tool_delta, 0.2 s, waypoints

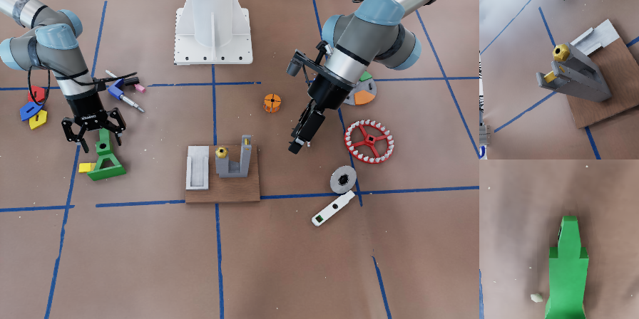R -347 775 399, 14 85 -51, 96 0 27, 87. L 146 604 328, -41 76 -50, 25 62 74, 88. Camera 804, 4 90 43, 100 -4 0

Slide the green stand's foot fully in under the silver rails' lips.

R500500500500500500461 L500500500500500500499
